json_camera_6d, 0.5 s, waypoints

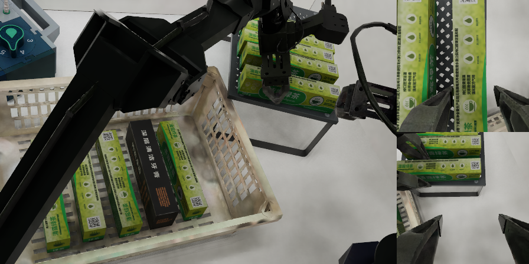R 248 -29 671, -15 -4 99, 96 22 16, 69. L 140 -83 803, 19 61 77, -7 79 -61, 49. Camera 713, 26 -56 -78
{"right": {"position": [0.248, -0.029, 0.671], "rotation": [0.219, -0.976, -0.003, 0.963, 0.216, 0.159], "gripper": 0.069}, "left": {"position": [0.140, -0.083, 0.803], "rotation": [0.980, -0.062, -0.187, -0.067, 0.788, -0.612], "gripper": 0.049}}

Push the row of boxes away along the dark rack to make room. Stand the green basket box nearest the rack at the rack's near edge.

{"right": {"position": [0.249, -0.030, 0.671], "rotation": [0.219, -0.976, -0.003, 0.963, 0.216, 0.159], "gripper": 0.069}, "left": {"position": [0.143, -0.122, 0.760], "rotation": [0.980, -0.065, -0.190, -0.066, 0.792, -0.607], "gripper": 0.055}}
